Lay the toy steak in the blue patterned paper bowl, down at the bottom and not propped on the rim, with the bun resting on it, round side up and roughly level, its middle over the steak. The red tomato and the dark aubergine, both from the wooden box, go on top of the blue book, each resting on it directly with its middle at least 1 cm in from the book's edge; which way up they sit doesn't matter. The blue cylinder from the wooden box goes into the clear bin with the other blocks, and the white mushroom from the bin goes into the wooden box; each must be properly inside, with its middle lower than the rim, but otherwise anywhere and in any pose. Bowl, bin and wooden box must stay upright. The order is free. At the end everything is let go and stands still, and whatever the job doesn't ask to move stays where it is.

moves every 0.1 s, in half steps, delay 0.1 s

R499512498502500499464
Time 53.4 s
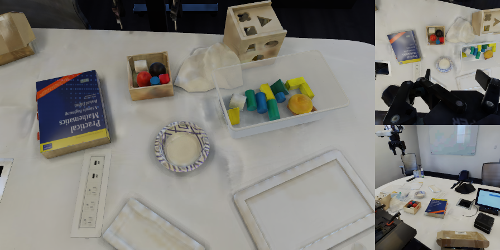C563 R479554387503600491599498511087e467475512

R499524498503500501464
R498552494504498501467
R497574490507498502476
R496608487509496503486
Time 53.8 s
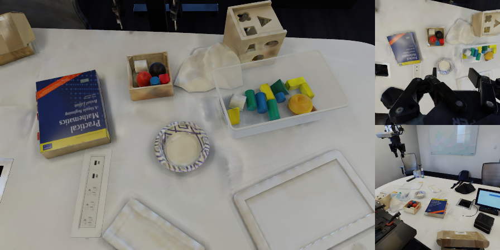C563 R479558387503600493599498511060e467475510

R495632483512494505495
R493656479514492506500
R493670477515490508500
R492676475517490507500
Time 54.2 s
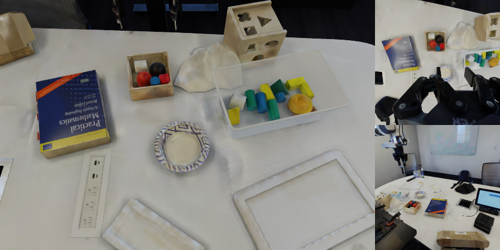C563 R479577386502600500599498511051e467474500

R492680475518490509500
R492678473518488509500
R491678471517488507500
R492678469517490507500
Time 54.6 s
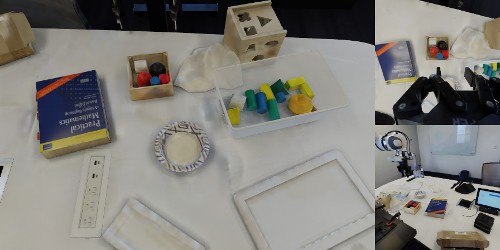C563 R478603385499600509599499515051e468476481

R493676464517490507500
R492678461515492508500
R489678459516492510500
R489670459513494508500
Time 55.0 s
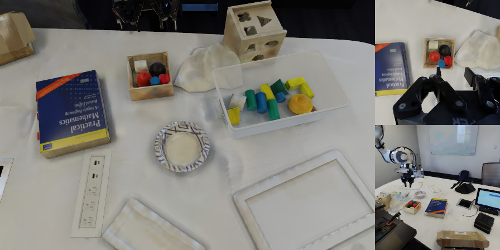C563 R478629384496598518598500520051e468484459

R489662459511496507500
R490642461506498506500
R491624463502498506500
R492600467
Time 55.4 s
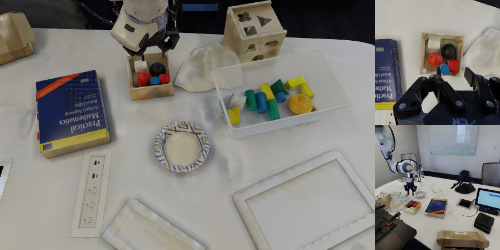C563 R477652381494597524598500522051e469497441

R492582469
R492558473
R492542475
R493524479
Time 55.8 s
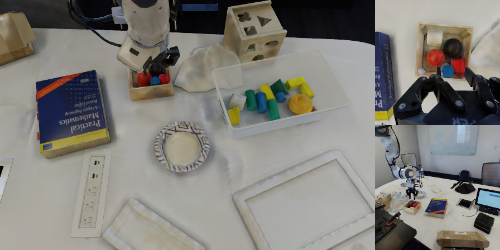C563 R477664380494597525597500523051e469506433

R492510482
R493504483
R493500485
R492500488
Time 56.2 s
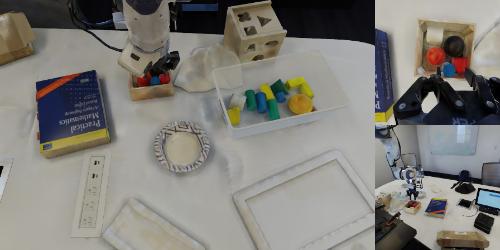C563 R477667379494597525597500523051e470509432

R493500490
R493500490
R493500490
R493500490
R495500491
R496502493
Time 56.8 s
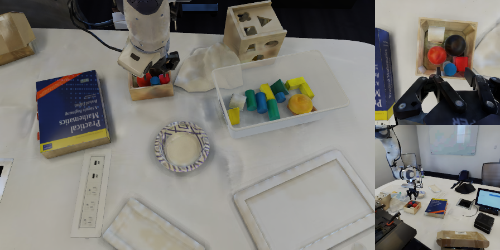C563 R476666378493597524597502523051e470509432

R499502496
hold
hold
hold
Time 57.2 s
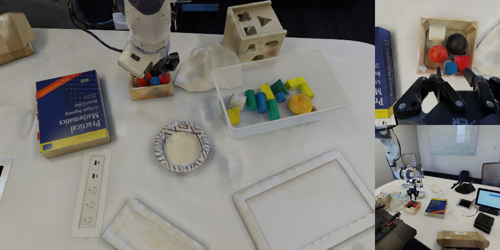C563 R476667377492597523597503523051e470509431

R496510501
R496520501
R495526504
R497528503
R497526503
R499522503
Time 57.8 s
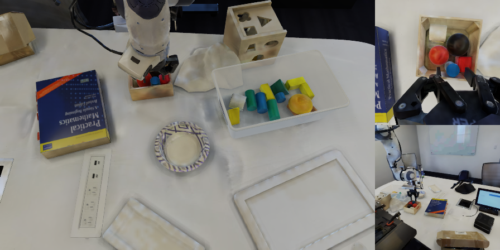C563 R475669378492597523597503523051e470510430

R499520504
R499516504
R499514504
R499510503
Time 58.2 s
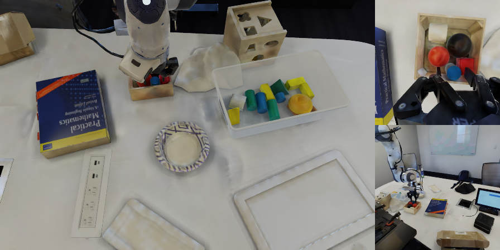C563 R475673378492597523597503523051e470513429

R501506502
hold
hold
hold
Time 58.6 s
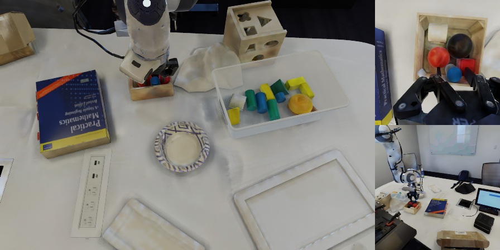C563 R475674379492597523597503523051e470514429

hold
R500498500500502500460
R500498500500500500460
R500498500500500500460
R500498500500500500462
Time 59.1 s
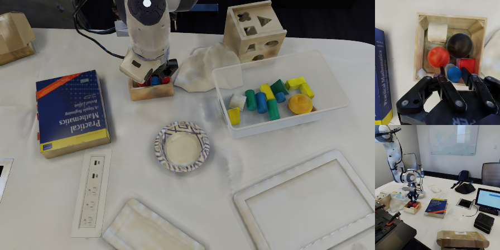C563 R475674379492597523597503522034e470514429

R500498500500500500470
R500498500500500500471
R499488509500500500471
R499480517
R498462520
R497444524
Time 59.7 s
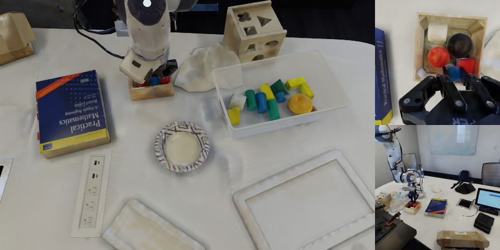C563 R475674379492597523597503522029e470514429

R495414525
R494390527
R505378528
R513374529
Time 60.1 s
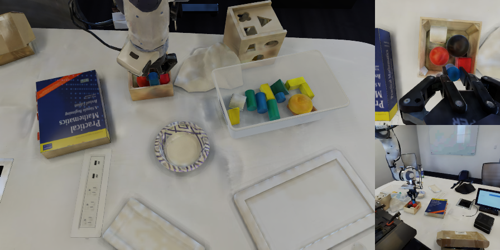C563 R475666378492597521597504522029e470508433

R547380517506500498490
R577388505506500498490
R615402487508502498490
R642414472508502498490
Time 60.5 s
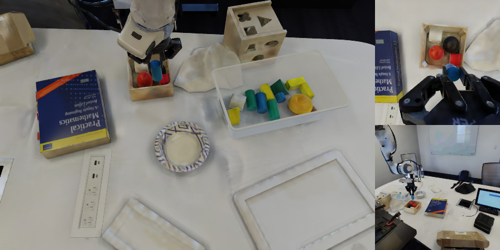C563 R480651377490597520597505523029e472499440

R661426458507500496490
R667438452507500496490
R670448453509500495490
R671460451510500497490
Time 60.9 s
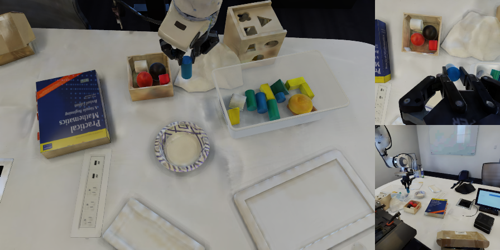C563 R500641370490598519597505525029e478497442

R673474450511500496490
R675484450511498496490
R669498451511500495490
R661508452511502495490
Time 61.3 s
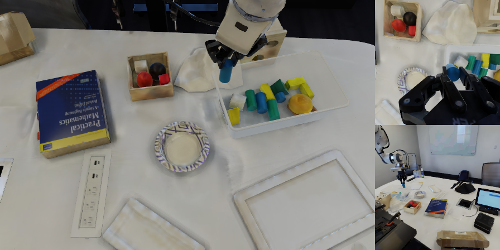C563 R527634361488598518596506527029e487504439

R639524455511502495490
R619534457511502495490
R593544463511502495490
R571548467511504495490
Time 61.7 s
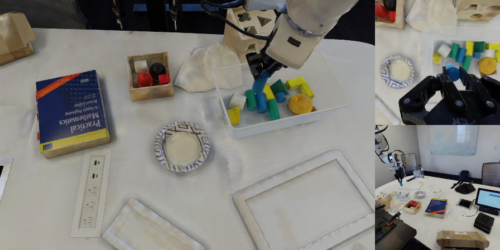C563 R546637355488598518596506528029e496516433

R551540476511504495490
R537530484511504495490
R525514492511502495490
R519502500510502497490
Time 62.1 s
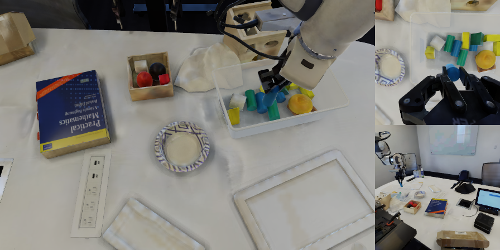C563 R552644350489598519596506527029e500527430

R515494508510502497490
R514490510510500497490
R512490513509500495490
R510490513509500495490
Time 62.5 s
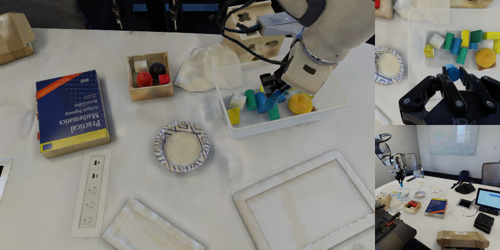C563 R553645349489598519596506527029e501530429

R509492514509500495490
R509492514510500497490
R509492514510500497490
R509492514510500497490
R509494514509500495490
R507494517509500495490
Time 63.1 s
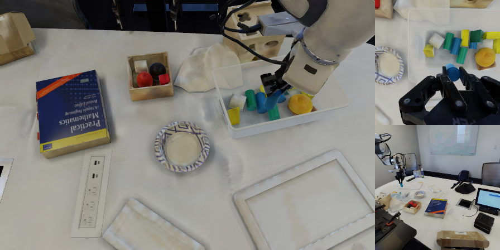C563 R553644349489597519596506527029e501530429

R509494514509500495490
R509494514509500495490
R509494514509500495490
R510496512509500495490
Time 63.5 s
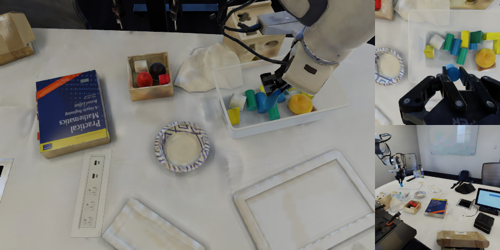C563 R553644349488597520596506527029e501530429

R510496512507500496490
R510496512506500494490
R510496512506500494490
R510496512506500494490
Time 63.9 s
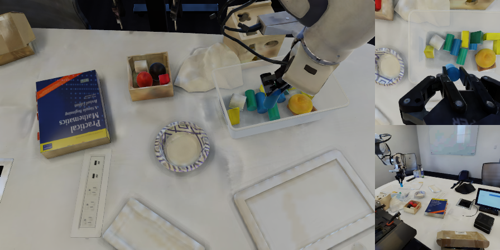C563 R553644349488597520596506527029e501531429

R510506512506500494490
R509518510506500494490
R509544508506500494490
R508566506506500494490
R509584501505500494490
R511596496504500492490
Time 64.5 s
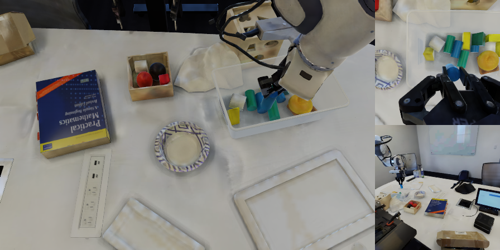C563 R553648350488597522596506527029e501533428

R513598494502500493490
R512596492500500494490
R512582490500498494490
R513570490498498494490
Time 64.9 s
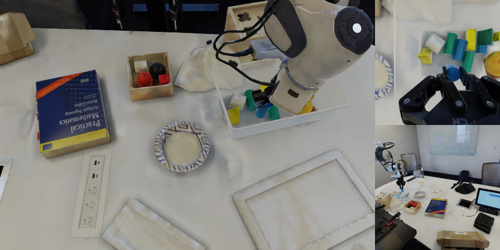C563 R552664351488596524596506526029e503543426

R513550490498498494490
R512536490498498494490
R510524491498498494490
R508518491500498494490
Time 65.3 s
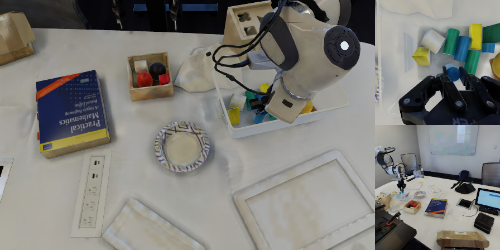C563 R553672351488596523597506526029e503550426

R508512491500498494490
R508506493500498494490
R508504493500498494490
R507502496500496494490
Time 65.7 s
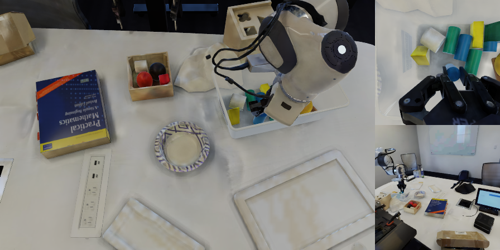C563 R553674351488597523597505525029e504552426

R507500496500496494490
R507502496500496494490
R507502496500496494490
R507502496500496494490
R507502496500496494490
R507502496500496494490
R506502498
R504500499
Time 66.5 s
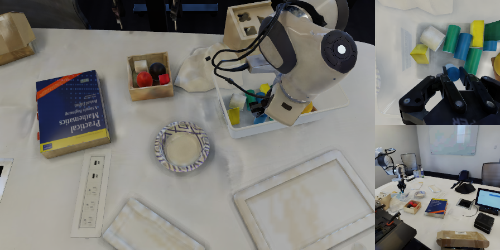C563 R553674350489597523596505526029e504552426

hold
hold
hold
R503500501501502497540
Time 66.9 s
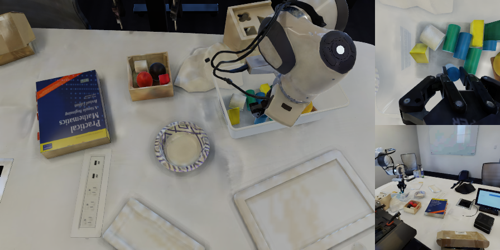C563 R553674350490597523596504527029e504552426

R503500501502502499540
R495492510500500500540
R489484518500500500539
R488460523500500500530
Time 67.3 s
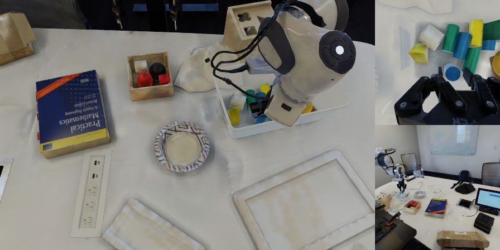C563 R554674350491597523596503527050e503552426

R486436528503500501521
R507416523494502495512
R527404521486506490500
R557420528478508484500
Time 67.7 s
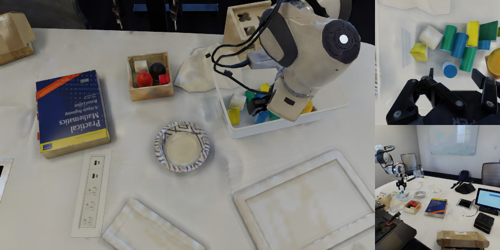C563 R555670350492597521596502527076e503547426

R576438543474510483500
R595476556471510480500
R604508566468508479500
R594538561469508480500
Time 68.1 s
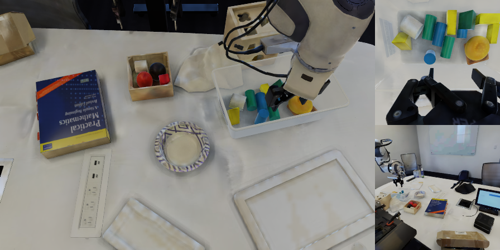C563 R569661349505600504597495525076e505535429

R578558549469508482500
R553560530477506488500
R538560513486504494500
R524548503491504499500
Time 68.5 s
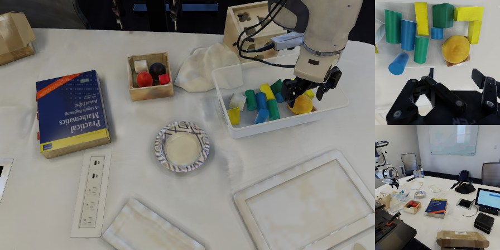C563 R582669355515598490596488524076e511536432

R517536495
R512520492
R511510495
R508504498
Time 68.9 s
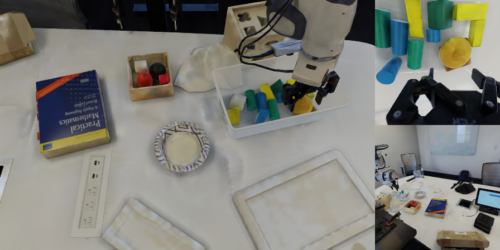C563 R584675355515598487597488523076e513541433

R506500500
R505500503
R503502503
R504502505
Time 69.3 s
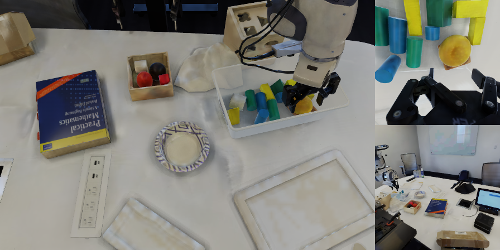C563 R585675355516598487597488523076e513541433

R504502505
R504502505
R504502505
R502504506
R501504504
R501502502
hold
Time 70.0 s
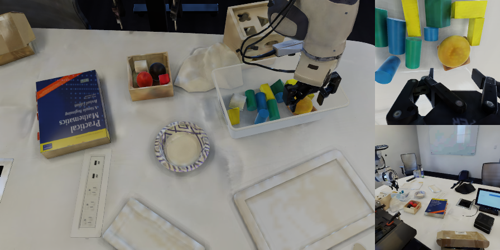C563 R585675355515598486597488523075e513542433

hold
hold
hold
hold
R500512500
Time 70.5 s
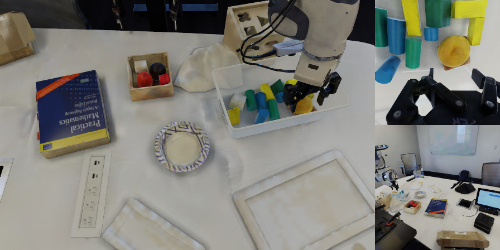C563 R585675355515598486597489522075e513542433

R502520499502504499500
R505532496
R506538494502506499500
R508540493
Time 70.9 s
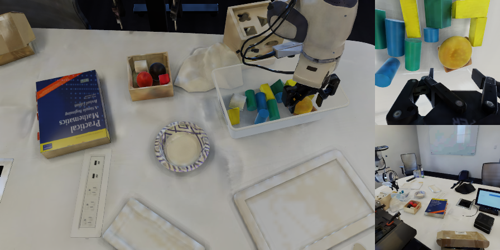C563 R585677355515598486597488521075e514544433

R508540493
R508534493
R506530494
R505524496
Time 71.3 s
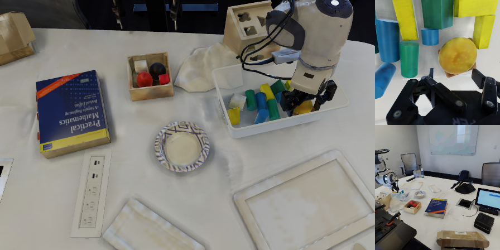C563 R586683354515598486597488520075e514549432

R505520496
R502518499
R499516503
R496516508
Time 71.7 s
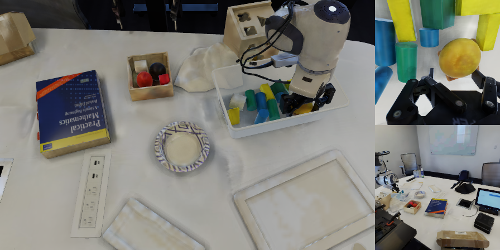C563 R586686354515598486597488520075e515553432

R493516511
R493516511
R493516511
R493516511
R493516511
R493516511
R493516511
R493514511
R493516511
R493514511
R493514511
R493514511
R493514511
R493514511
R488514510
R482516510
R482514508
R480514508
R479514507
